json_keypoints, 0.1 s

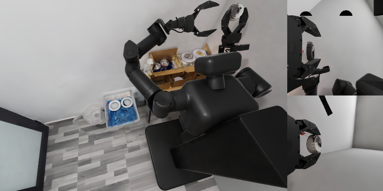R 386 -288 585, 57 -1 82, -6 -100 3, 81. L 328 -149 585, -37 -88 31, -52 -8 -85, 98. Camera -206 369 885, 49 -11 -86, -23 -97 0
{"right": {"points": [317.4, -286.2, 486.4, 389.0, -237.6, 583.6, 382.6, -338.2, 586.3]}, "left": {"points": [372.7, -43.8, 548.4, 297.7, -153.7, 534.7, 359.1, -144.5, 635.4]}}

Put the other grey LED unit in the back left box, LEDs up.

{"right": {"points": [319.8, -278.9, 484.9, 381.6, -232.5, 585.8, 395.3, -315.3, 580.5]}, "left": {"points": [372.8, -43.7, 548.3, 297.9, -153.7, 535.0, 359.0, -144.4, 635.2]}}
